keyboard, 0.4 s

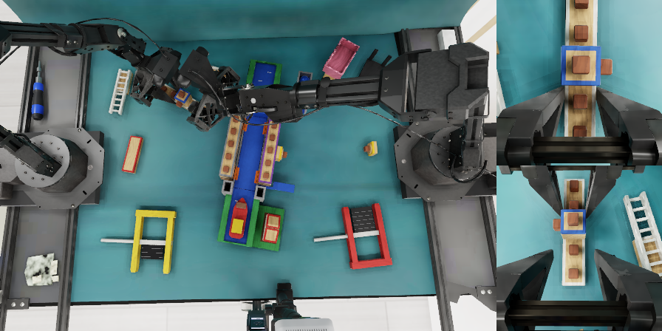R -124 719 319, -61 72 33, 49 1 87, 42. L -197 781 357, 44 87 -23, -47 0 -88, 31. Camera 800, 0 98 21, 100 0 0

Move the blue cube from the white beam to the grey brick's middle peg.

R> f1 s1 x1 L> x15
